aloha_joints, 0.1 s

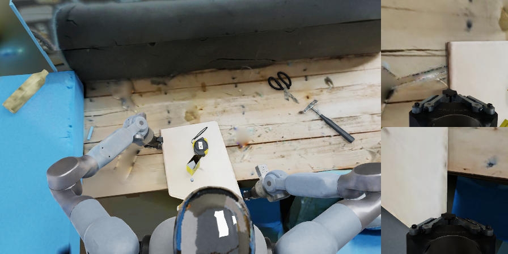R joints 12 36 -101 103 114 -20 18, 272 -195 6, -2 28 -96, 27 -92 -27, 0. L joints 6 -51 53 -68 -128 42 -35, 502 182 13, 6 -27 -96, 12 -95 27, 0. Camera -30 38 1455, 41 1 -91, 2 -100 0
[0.112, -0.885, 0.924, -1.178, -2.240, 0.735, -0.608, 0.00, 0.216, 0.625, -1.766, 1.790, 1.994, -0.341, 0.319, 0.00]

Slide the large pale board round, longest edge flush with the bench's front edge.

[-0.053, -0.938, 1.190, -1.096, -2.267, 0.736, -0.427, 0.00, 0.186, 0.647, -1.747, 1.843, 2.070, -0.283, 0.411, 0.00]
